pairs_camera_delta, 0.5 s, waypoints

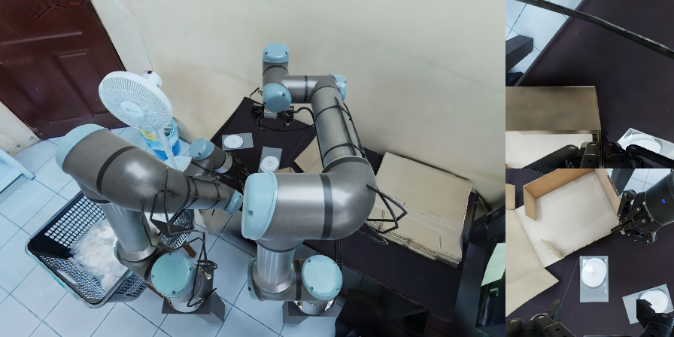R 72 -155 1059, 2 54 84, -98 -15 12, 88. L -9 44 1164, 53 35 77, -24 -81 53, 3. Camera 1064, -2 -54 -84

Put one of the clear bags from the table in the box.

R: position x=+3 y=+80 z=+125 rotation rx=-0.2 ry=+0.0 rz=+0.0 | L: position x=-34 y=-15 z=-38 rotation rx=+0.0 ry=+0.0 rz=+1.6 grip=+68
